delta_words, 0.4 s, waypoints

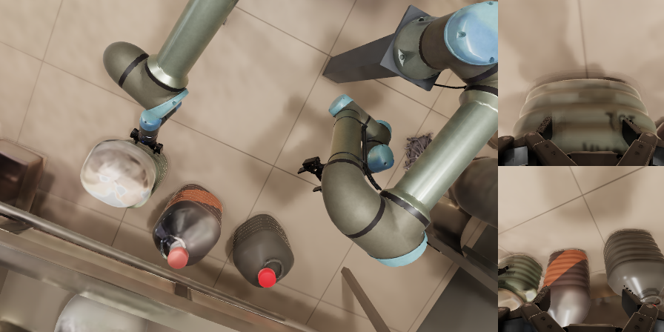R 261 1073 -306, -54 72 -43, 63 0 -78, 87. L -409 1414 -233, -32 81 -49, 84 0 -54, 87. Camera 1531, 4 97 -22, 100 -5 0

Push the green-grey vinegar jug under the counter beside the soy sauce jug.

R right 0 tipaway 0 open 1 L left 2 up 1 near 2 close 1
